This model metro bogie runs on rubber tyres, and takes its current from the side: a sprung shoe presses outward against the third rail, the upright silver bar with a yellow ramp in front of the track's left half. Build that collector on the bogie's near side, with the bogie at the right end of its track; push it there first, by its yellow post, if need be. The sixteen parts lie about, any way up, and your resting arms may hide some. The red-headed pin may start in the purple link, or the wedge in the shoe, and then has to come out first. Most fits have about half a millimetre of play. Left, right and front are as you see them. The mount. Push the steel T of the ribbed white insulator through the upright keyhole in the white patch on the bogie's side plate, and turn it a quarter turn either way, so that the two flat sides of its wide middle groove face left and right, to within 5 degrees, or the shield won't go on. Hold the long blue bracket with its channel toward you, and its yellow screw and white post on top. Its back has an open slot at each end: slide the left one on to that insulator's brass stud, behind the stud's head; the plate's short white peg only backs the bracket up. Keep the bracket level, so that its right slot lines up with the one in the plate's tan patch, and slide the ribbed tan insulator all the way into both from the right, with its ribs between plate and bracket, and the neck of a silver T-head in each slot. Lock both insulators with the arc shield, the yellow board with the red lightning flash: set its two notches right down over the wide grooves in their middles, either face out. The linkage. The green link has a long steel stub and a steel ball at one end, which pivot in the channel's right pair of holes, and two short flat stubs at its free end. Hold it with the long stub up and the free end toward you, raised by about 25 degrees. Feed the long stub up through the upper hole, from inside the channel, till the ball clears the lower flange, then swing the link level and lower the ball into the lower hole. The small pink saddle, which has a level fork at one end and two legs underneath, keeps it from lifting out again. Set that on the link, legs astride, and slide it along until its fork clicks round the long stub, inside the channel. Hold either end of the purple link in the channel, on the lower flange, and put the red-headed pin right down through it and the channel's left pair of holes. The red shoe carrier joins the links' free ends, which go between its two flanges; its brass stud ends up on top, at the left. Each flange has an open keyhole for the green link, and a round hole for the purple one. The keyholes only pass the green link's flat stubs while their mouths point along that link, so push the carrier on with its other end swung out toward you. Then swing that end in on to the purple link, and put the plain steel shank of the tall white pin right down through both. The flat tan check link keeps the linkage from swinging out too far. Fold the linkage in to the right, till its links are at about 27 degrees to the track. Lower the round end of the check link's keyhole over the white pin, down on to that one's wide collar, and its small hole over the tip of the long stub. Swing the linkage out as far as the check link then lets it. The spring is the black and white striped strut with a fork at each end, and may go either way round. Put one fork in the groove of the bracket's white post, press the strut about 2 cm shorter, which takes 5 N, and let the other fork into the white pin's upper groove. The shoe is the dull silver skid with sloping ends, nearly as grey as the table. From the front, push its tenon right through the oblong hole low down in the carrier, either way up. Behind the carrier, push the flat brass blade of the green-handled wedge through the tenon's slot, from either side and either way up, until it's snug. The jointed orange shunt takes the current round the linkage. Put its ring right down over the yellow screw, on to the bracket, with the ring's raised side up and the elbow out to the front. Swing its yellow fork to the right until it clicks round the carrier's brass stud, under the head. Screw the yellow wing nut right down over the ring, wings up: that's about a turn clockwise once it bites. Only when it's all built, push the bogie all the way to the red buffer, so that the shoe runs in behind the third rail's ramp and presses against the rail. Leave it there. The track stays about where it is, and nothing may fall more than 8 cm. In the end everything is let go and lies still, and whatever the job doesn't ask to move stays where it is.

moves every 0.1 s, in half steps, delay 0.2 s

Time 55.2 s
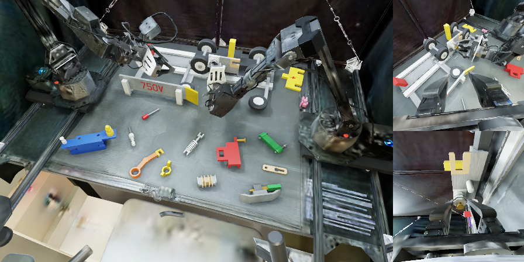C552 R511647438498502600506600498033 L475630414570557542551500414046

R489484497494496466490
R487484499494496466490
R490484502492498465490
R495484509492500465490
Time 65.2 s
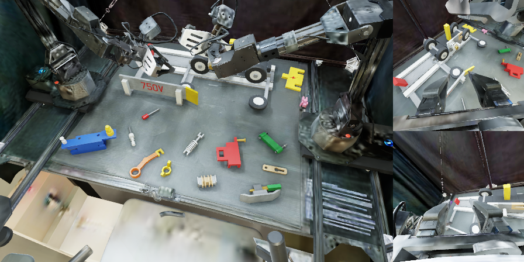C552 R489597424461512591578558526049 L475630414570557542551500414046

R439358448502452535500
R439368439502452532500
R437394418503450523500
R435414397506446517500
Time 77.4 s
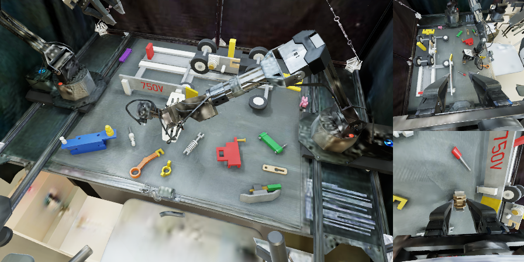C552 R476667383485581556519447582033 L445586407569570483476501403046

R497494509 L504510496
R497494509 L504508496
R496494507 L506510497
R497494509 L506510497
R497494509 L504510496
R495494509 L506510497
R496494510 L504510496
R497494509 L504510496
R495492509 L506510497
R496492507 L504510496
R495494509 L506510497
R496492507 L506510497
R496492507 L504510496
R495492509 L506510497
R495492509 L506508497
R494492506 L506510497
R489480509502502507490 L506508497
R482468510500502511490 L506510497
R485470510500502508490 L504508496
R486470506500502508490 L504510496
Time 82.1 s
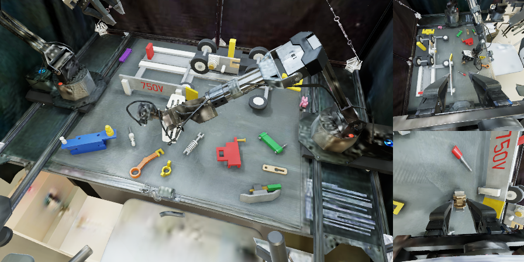C552 R476668384484581557520447582033 L445586407569570483476501403046

L504510496
L506510497
L506508497
L506510497
L504510496
L504510496
L506510497
L506510497
L506510497
L504508496
L506508497
L506510497
R496496502499500501526 L504510496
R490492499500500503526 L506510497
R491474489499500504518 L506510497
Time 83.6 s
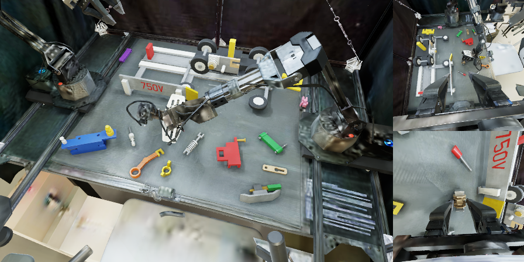C552 R476668384484581557520446582039 L445586407569570483476501403046

R494458478499498507500 L506510494
R499450472 L506510497
R499438466500498506500 L506510497
R502442466 L504510496
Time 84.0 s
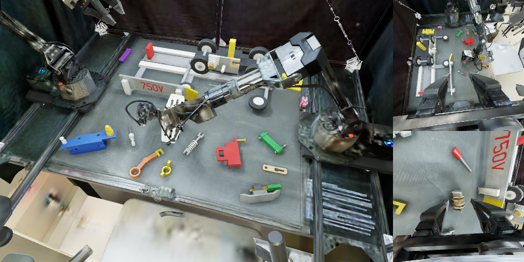C552 R476665382484581557520446582057 L445586407569570483476501403046

R502446472 L504508496
R502462483 L504508496
R501476493497500503500 L506508497
R504488498 L504508496
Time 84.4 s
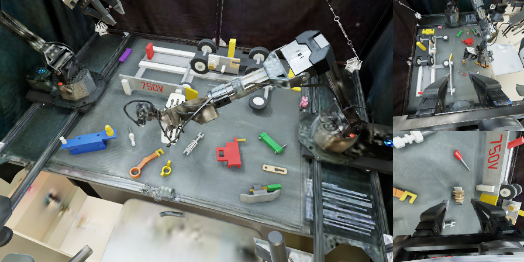C552 R477661379484580557520446582057 L445586407569570483476501403046

R504492504500502500500 L506508497
R507494504 L506510497
R506492503 L504510496
R504494501 L506508497
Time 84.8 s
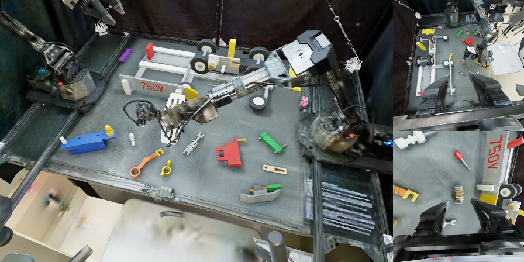C552 R477661379484581557520446582057 L445586407569570483476501403046

R504494504 L506508494
R506494503 L504508496
R504494501 L504508496
R504494501 L504508496
R506494503 L506510497
R506494503 L504510496
R504494501 L506508497
R506494503 L506508497
R504494504 L506508497
R504494504 L506508497
R504494501 L506508497
R503494503 L504508496
R503492500 L506508497
R503492503 L506508497
R508474521486510495491 L506508497
R514458535470520488491 L506508497
R508438544449522487495 L506508497
R507426539433520489500 L506510497
R498440526426512496500 L506508497
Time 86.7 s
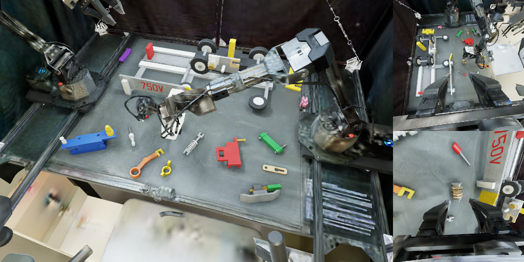C552 R480658382496589545521457588049 L445586407569570483476501403046

R490460513424506502500 L506510497
R478482506428502512500 L506508497
R472504506434500517500 L504510496
R480530498456500511500 L506508497
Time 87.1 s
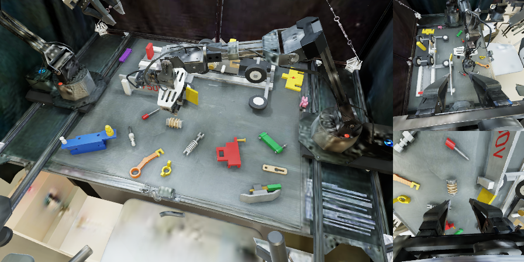C552 R480652387500600502525498597049 L445586407569570483476501403046

R490548488476500505500 L506510497
R492532479490498504500 L506508497
R494516478494496503500 L504510496
R495504479 L504510496
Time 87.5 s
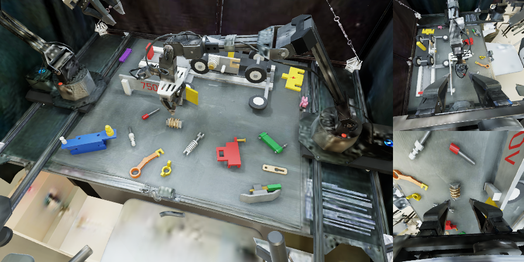C552 R477658388495599484526517595049 L445586407569570483476501403046

R497502483 L506508497
R498502490 L506508497
R498500490 L506508497
R497500489 L506510497
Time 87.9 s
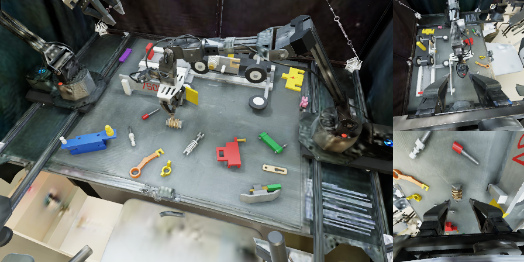C552 R477659387495599484525517595049 L445586407569570483476501403046

R498500490 L506508497
R497500489 L506510497
R497498489 L506508497
R498500490 L504510496
R498498490 L506508497
R497498489 L506508494
R498500490 L507510496
R497500489 L504508496
R497498492 L506510497
R498500490 L506508497
R497498492 L506508497
R498500490 L506510497
R497498489 L506508497
R498500490 L506508497
R498500490 L504510496
R498498490 L506508497
R497498489 L506508494
R497498489 L506510497
R492500479511496500500 L506508494
R487500471525494497500 L506510497
R486506468532494495500 L504508496
R486512468534492494500 L506508497
R494522480522494494500 L506510497
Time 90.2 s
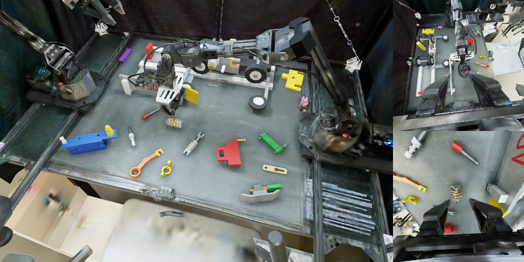C552 R476660384498600496524505597049 L445586407569570483476501403046

R501528493510498496500 L504510496
R501526499 L506508497
R504524501 L506510497
R506520500 L506508497
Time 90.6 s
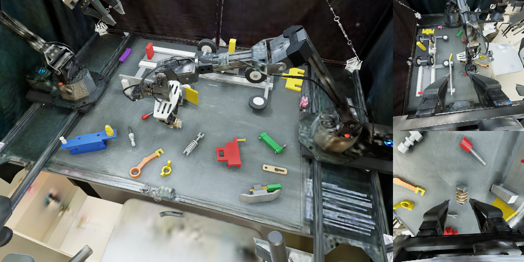C552 R476664382501600506522494597049 L445586407569570483476501403046

R504518498 L506508497
R503518500 L506508497
R504520501 L504510496
R504516501 L506508494
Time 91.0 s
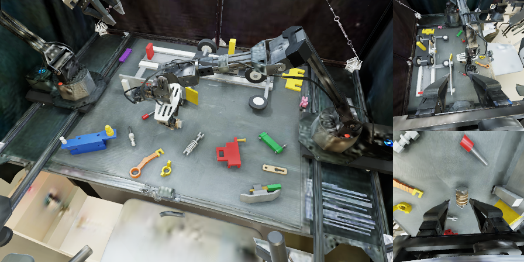C552 R476667382501600506522494597049 L445586407569570483476501403046

R503510506 L506508494
R503506511501502499500 L506508497
R502502510 L506508497
R500500506 L504508496
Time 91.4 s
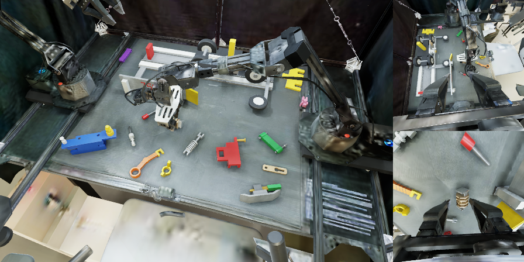C552 R476668382501600506522494597049 L445586407569570483476501403046

L506508497
L504510496
L506508494
L506508494
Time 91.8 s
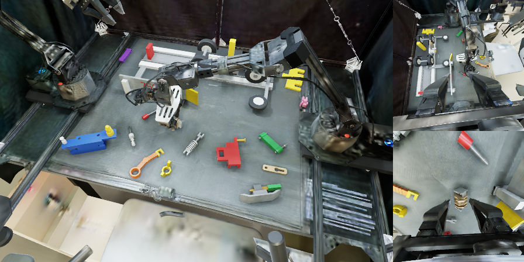C552 R476669383502600507522493597049 L445586407569570483476501403046

R496496502 L506506497
L506508497
L506508497
L506508497
L506508494
L504506496
L503506497
L503506500
L503508500
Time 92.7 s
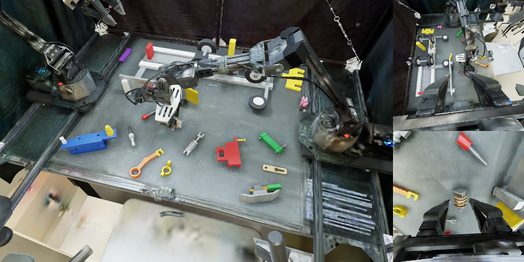C552 R476668383501600506523494597049 L445586407569571483475500403046

L503506500
L504508498
L503506497
L501504499
L501506499
L503506500
L503504497
L503504497
L503506497
L501506499
R497496506499502501500 L501506499
R495494509 L501506499
R495494511500502503500 L501504499
R497498509 L503504500
R502500504 L503504500
R504502496 L501504499
R508506491500498497500 L501504499
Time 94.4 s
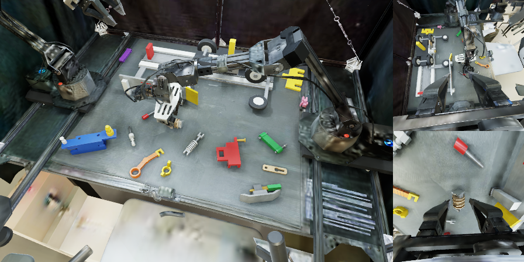C552 R475668384500600506524494597049 L445586407569571483475500403046

R511506488 L501504499
R511504491498498496471 L501504499
R511506494498498496471 L501504499
R510504493498498496483 L501504499
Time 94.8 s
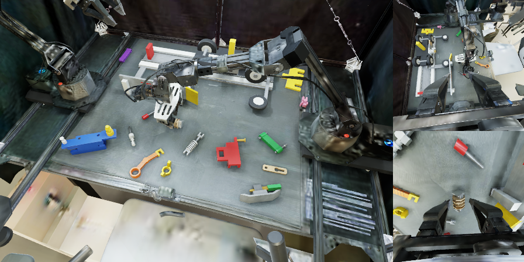C552 R475668384500600506524494597037 L445586407568571483475500403046

R508504494500500497488 L501504499
R508504494500498497488 L503504497
R508504494500498497488 L503504500
R508502494 L503504500
R508504494 L501504499
R508504494
R507502496 L501504499
R508506494 L501504499
R508506494 L501504499
R508504494 L501504499
R508504494 L501504499
R508504494 L501504499
R508502494 L501504499
R508506494
R507504496
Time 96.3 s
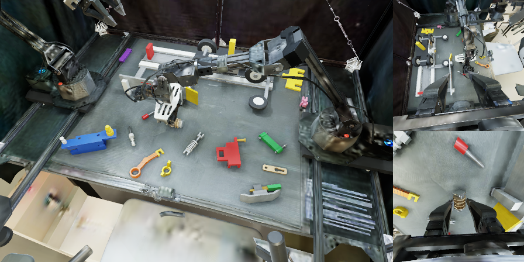C552 R475668384500600506524494597033 L445587407568571483475500403046

R507502496
R507504496
R508504494
R508504494
R508504494
R508504494
R508504494498498496514
R507504496500498497511
R506504494500498497507
hold
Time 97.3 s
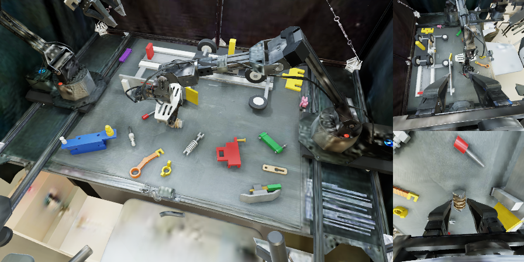C552 R476668384501600506524494597043 L445587407568571483475500403046

hold
hold
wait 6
R500498503500502500476
R499498501500502500476
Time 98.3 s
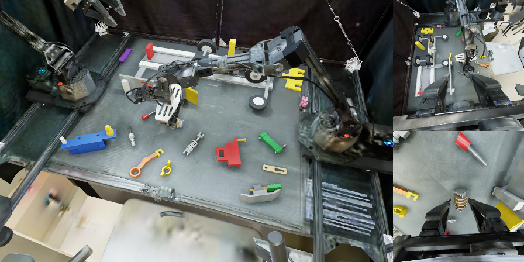C552 R476669383501600506523494597043 L445587407568571483475500403046

R499498501501500501487
R499500501500500500487
R499500501500500500487
hold
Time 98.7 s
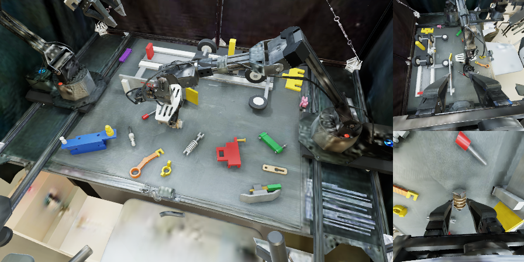C552 R477669383502600506523494597033 L445587407568571483475500403046

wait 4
R496472502500502503490
R496448502
R504416501504506507490 L501520482510520504508
R516390501510510510490 L502540463520538511508
R541374498517518514490 L502560446529556516505
R568378495523524514490 L500572439534566519500
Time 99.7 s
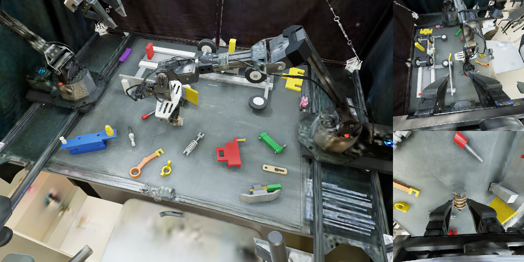C552 R478660384501600508526492596033 L446589405565573480465506406053

R586384499524526515490 L494576439534572519500
R595394502524526518490 L489576439532572519500
R603404507526526519490 L482574441527572518500
R609414510525528521490 L479574441526574519500
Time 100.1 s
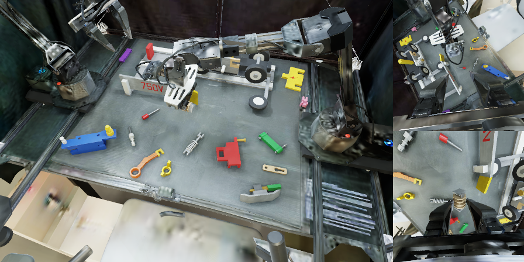C552 R494638383495597523544481588033 L446604392543586473424519438053

R614426514525526523490 L472570443522576518500
R619436517523526525490 L468570444519576518500
R624450521523524528490 L460568446515578517500
R626464524523524528490 L459568447512578517500
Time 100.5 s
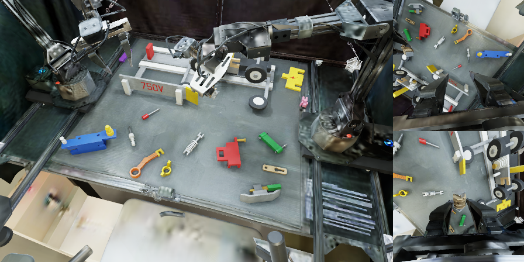C552 R511626385488592536560478577033 L442615384523593471404517478053

R627478529522524532490 L454566450509578517500
R628490534521524533490 L449562452508578518500
R628508539519522535490 L442560453503578520500
R626522542519522538490 L438560458500578520500
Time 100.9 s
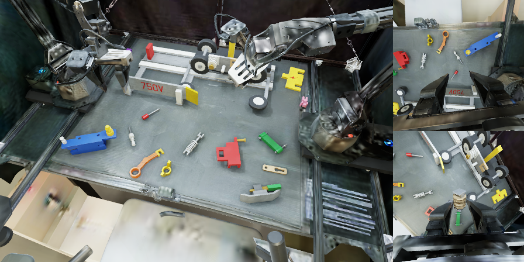C552 R534619389477584550576484563033 L436627374500596473405508529053

R598530536516516532490 L435558461496578521500
R570532528513510524490 L433556463493578521500
R539520517507504513490 L428554468491578521500
R517510511504502504490 L424552469488576524500
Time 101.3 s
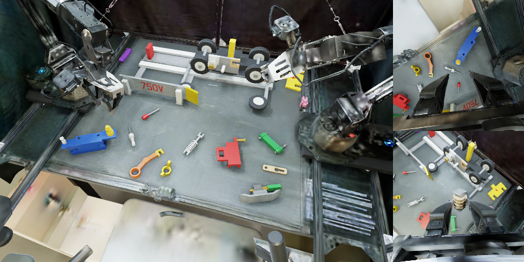C552 R553621394465573559585499552033 L426638367477595479431499572053

R504504507 L422550475486570526500
R499508504 L423550479485566524500
R500510506504500496490 L436548486489542517500
R499510504504500496490 L447548491495520511500
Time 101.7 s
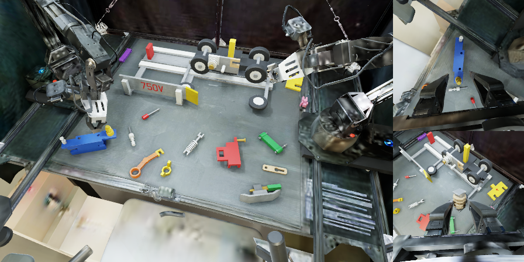C552 R555621395462571559585502552033 L413650361455589488474500597053

R499510504504500496490 L473530496499504507500
R499510504506500494490 L494512500499498504500
R499510504504502496490
R499510504503500494490 L497496503
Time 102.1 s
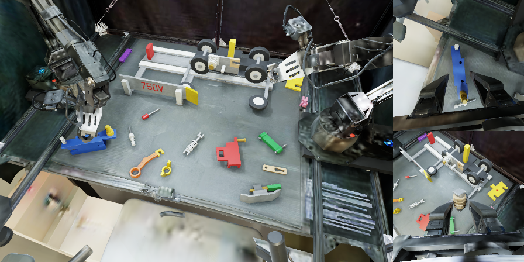C552 R555621395461571560585502552033 L409655360452587490479500598053

R499512504504500493490 L497494503
R499510504504500493490 L497494503
R499510504504502493490 L496494504
R499510504504502493490 L496496504
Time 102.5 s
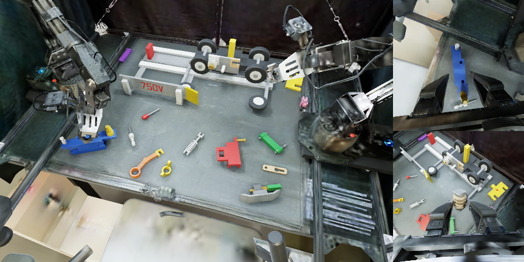C552 R555621395461571559585503552033 L409655360452587490479500598053

R499510504504500496490 L496496504
R499508504 L496494504
R499508504504500496490 L497494503
R497510506504500493490 L497494503
R497510503504500493490 L499494504
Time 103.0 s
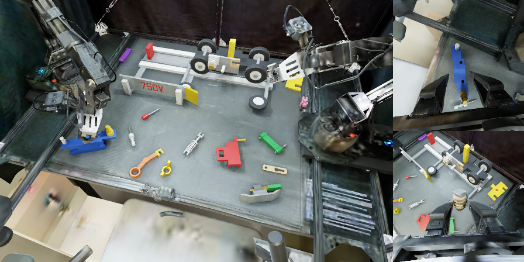C552 R556621395461570560585503552033 L409656360452587490479500598053

R499510504504502493490 L497494503
R496508504503500494490 L497494503
R497510503503500494490 L496494504
R497510503503500494490 L485506505
R496508504504502496490 L476518505
R497510503504502496490 L477514503
R499510504503500494490 L476514502
R499508504504500493490 L477516501
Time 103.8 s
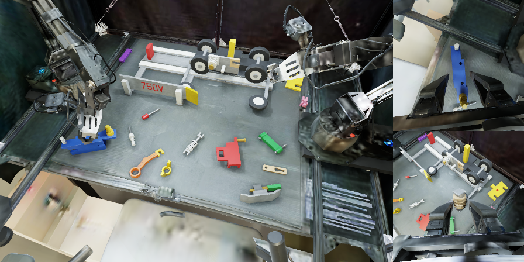C552 R555621395461570560585503552033 L407658360452587489478500597053

R499510504504500493490 L479516499499500504500
R499510504504500493490 L482510499
R499510504503502494490 L483506500
R497510506504500493490 L484508502
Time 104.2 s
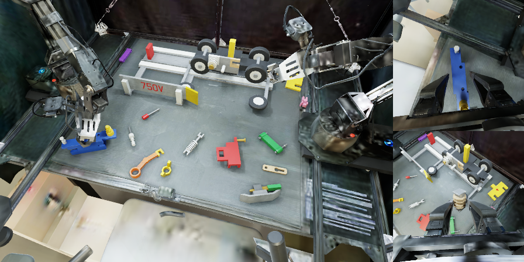C552 R555621395461571559585503552033 L405662360452587489478500597053

R499508504504500493490 L483510503
R499508504503502494490 L491504497
R497510506504502493490 L496498496
R497510503503500494490 L500494497
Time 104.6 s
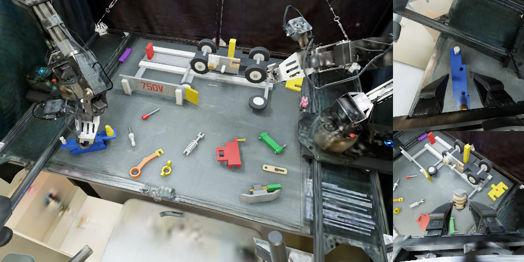C552 R555621395461571559585503553033 L404664360452587489478500597053

R497510503503500494490 L500494497
R499508504504502496490 L498492496
R499510504504502496490 L498490496
R497508506504502496490 L498490496
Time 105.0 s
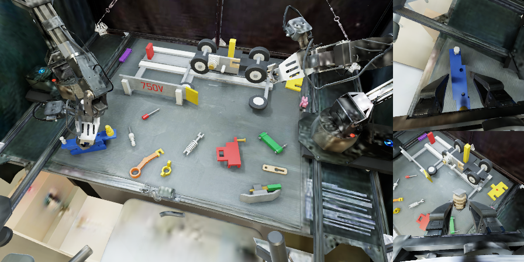C552 R555621395461571559585503552033 L403664360451587490478499597053

R499510504504500493490 L500490497
R499508504504500493490 L498490496
R499510504504500493490 L501490496
R499508504503500494490 L500490497
R499510504503500494490 L500490497
R499510504503502494490 L498490496
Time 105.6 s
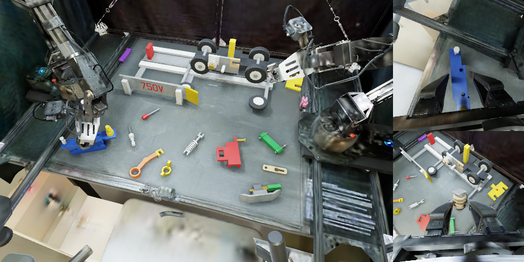C552 R555621395461570560585503552033 L403664360451587490478499597053

R497510506504500493490 L497490497
R499508504506500494490 L500492497
R499508504504502496490 L501492496
R499510504503502494490 L505482491494500497500
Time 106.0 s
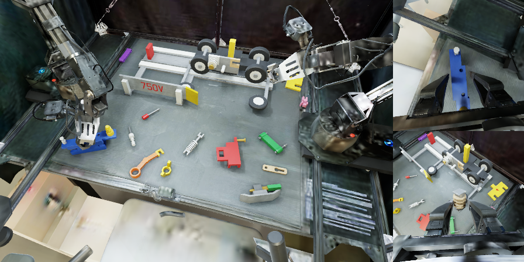C552 R555621395461571559585503553033 L403664360451586490478499598053

R499510504503500494490 L511472486491500495500
R499510504504500493490 L508476488491500495500
R497510503504500493490 L504482493494498497500
R497508506504500496490 L500492497
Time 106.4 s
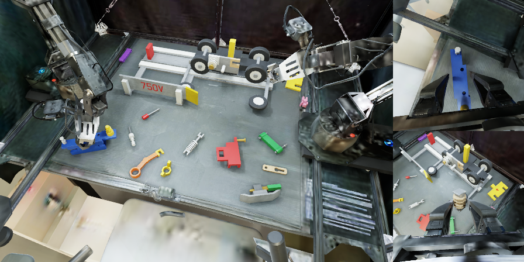C552 R555621395461571559585503552033 L404663359452587488478501598053

R497510506504500493490 L497498500499500501500
R499510504503502494490 L496502504502500504500
R499510504504502493490 L493504504
R499510504504502493490 L496500504
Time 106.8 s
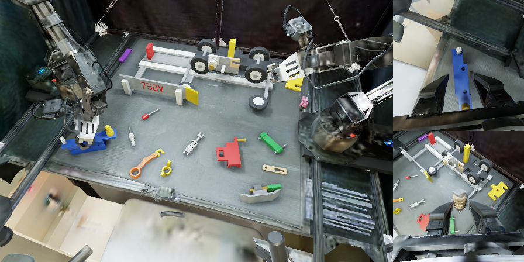C552 R555621395461570559585503553033 L404663359452587488478501598053

R497510506503502494490 L497498503
R499508504 L497498503
R497508503504500496490 L497498503
R497506506504500496490 L497496503
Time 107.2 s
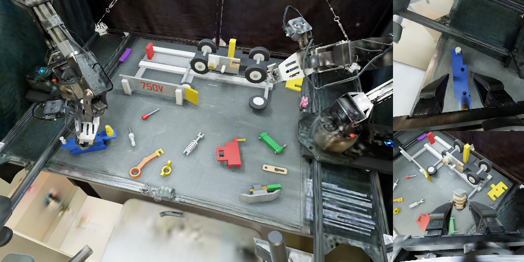C552 R555621395461571559585503552033 L404663359451587489478500598053

R497508506504502496490 L497496503
R499510504503502494490 L496498504
R499510504503500494490 L497498503
R499510504504500493490 L497498503
R499508504503500494490 L497498503
R499508504504502496490 L494498503
R499510504506502494490 L497498503
R500508506504502493490 L497496503
R499510504504500493490 L497496503
R496510504503500494490 L497498503
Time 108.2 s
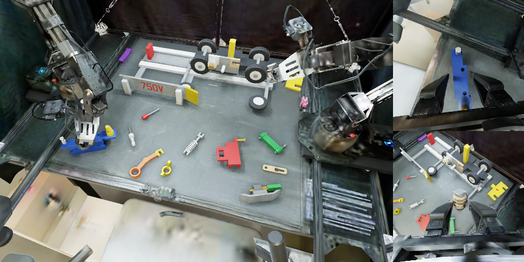C552 R556621395461570560585503552033 L404663359451586489478501598053

R496508504503500494490 L497498503500498500472
R497508503503500494490 L497498503500498500472
R497508506504500496490 L497496503500500500483
R497508506504500496490 L497496503500500500489
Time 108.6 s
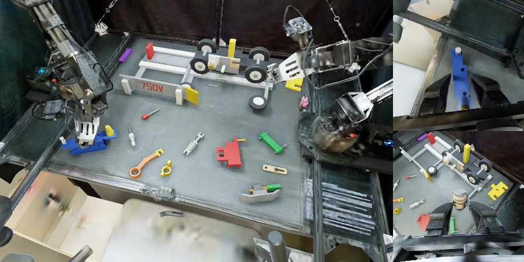C552 R555621395461571559585503552033 L404663359451586489478501598037

R497508506504500493490 L497496503501500501489
R500510506504502493490 L499496504500500500489
R500508506503502494490 L499498504
R500510506504502493490
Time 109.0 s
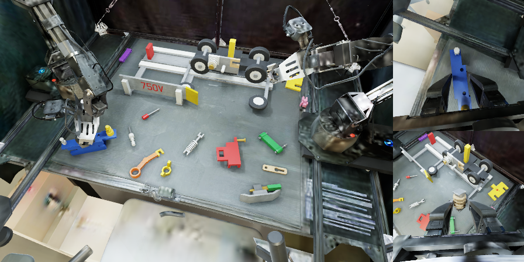C552 R555621395461570559585503553033 L404663359451586489478500598037

R499510504503502494490 L497496503
R497508506506502494490 L497498503
R497508506504502496490 L497496503
R497510506503500494490 L499496501
R499510504504500493490 L497496503
R499510504504500493490 L497496503
R499510504504502493490 L497496503
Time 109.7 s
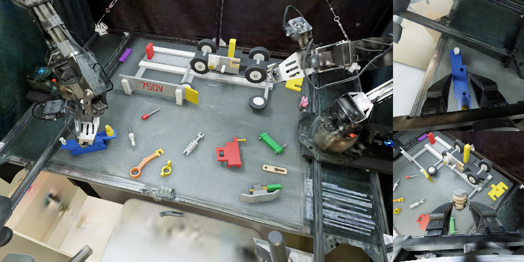C552 R555621395461571559585503553033 L404663359451586489478500598037

R499508504504502496490
R499508504504502496490 L497498503
R499510504503500494490
R497508503503500494490
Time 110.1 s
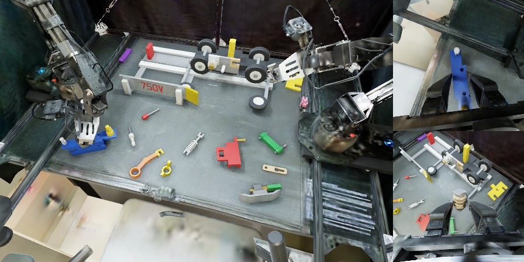C552 R556621395462570560585503552033 L404663359451586489478500598037

R497510503503500494490
R499508504504500493490
R497508506506500494490
R499508504504500496490
R497508506503502494490
